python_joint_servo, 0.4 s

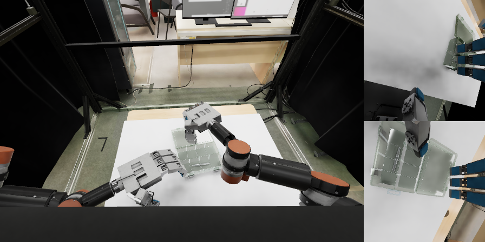R joints 139 -102 9 63 -24 -49 -109, 550 -54 95, -15 -15 -98, -98 15 12, 80, tips -101 -52 144, -125 -148 145, -98 -166 142, -70 -181 139. L joints -126 -70 13 93 -97 36 -125, 312 79 77, -3 -8 -100, 89 -46 1, 115, tips -103 43 145, -140 179 140, -110 195 139, -80 208 137. Torso joints 453. Base. Head 0 50. Camera 129 -1 701, 64 1 -77, 0 -100 -1
right.servo_j([2.424, -1.778, 0.164, 1.099, -0.423, -0.861, -1.899])
right.gripper.move(0.080)
right.move_thumb(-0.101, -0.052, 0.144)
right.move_index(-0.125, -0.148, 0.145)
right.move_middle(-0.098, -0.166, 0.142)
right.move_ring(-0.070, -0.181, 0.139)
left.servo_j([-2.201, -1.224, 0.223, 1.618, -1.701, 0.635, -2.185])
left.gripper.move(0.115)
left.move_thumb(-0.103, 0.043, 0.145)
left.move_index(-0.140, 0.179, 0.140)
left.move_middle(-0.110, 0.195, 0.139)
left.move_ring(-0.080, 0.208, 0.137)
torso.move(0.453)
base.move(0.000, 0.000, 0.000)
head.move(0.000, 0.874)

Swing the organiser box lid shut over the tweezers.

right.servo_j([2.498, -1.805, 0.107, 1.007, -0.324, -0.880, -1.800])
right.gripper.move(0.095)
right.move_thumb(-0.101, -0.049, 0.145)
right.move_index(-0.131, -0.157, 0.144)
right.move_middle(-0.104, -0.175, 0.142)
right.move_ring(-0.076, -0.191, 0.139)
left.servo_j([-2.206, -1.244, 0.223, 1.601, -1.718, 0.631, -2.186])
left.gripper.move(0.117)
left.move_middle(-0.110, 0.194, 0.139)
base.move(0.000, 0.000, -0.001)
head.move(0.000, 0.872)
